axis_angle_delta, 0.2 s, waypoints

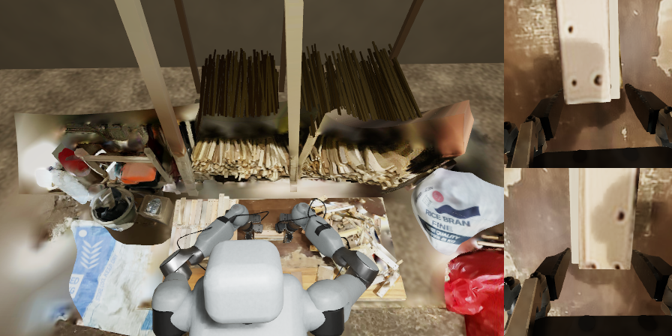R 433 -168 16, 0 18 -98, 100 -2 0, 65. L 431 -1 16, -1 -18 -98, -100 2 1, 65. Camera -95 -33 1542, 54 2 -84, 0 -100 -3

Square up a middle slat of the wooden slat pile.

right position: 0.1 0.4 0.0; rotation: -0.95 -0.30 0.01 0.5; gripper: 6.6
left position: 0.2 -0.5 0.0; rotation: 0.77 -0.49 0.42 0.5; gripper: 6.6
